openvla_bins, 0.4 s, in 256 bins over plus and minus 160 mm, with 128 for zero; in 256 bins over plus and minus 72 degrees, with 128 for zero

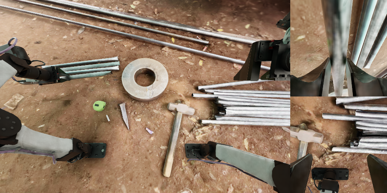R 355 -68 337, 0 -16 99, 100 -1 -1, 87. L -457 -109 586, -2 -1 100, -13 -99 -1, 23. Camera 611, 0 -33 -94

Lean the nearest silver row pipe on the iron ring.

128 128 128 128 128 128 255 177 151 123 128 130 130 0
